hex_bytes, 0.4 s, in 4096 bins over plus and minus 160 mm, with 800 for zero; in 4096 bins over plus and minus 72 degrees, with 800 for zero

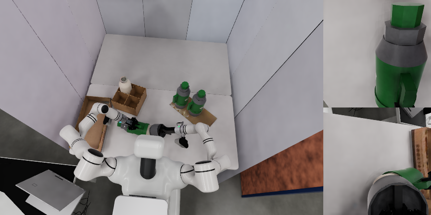R 24 1233 450, -73 65 19, -62 -76 19, 13. L -137 1228 481, 55 83 0, 24 -16 96, 16. Camera 1354, 2 89 46, 100 -2 0

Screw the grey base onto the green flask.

8088567C47A47FB7F6FFF7DD80A7398037A77FFFFF
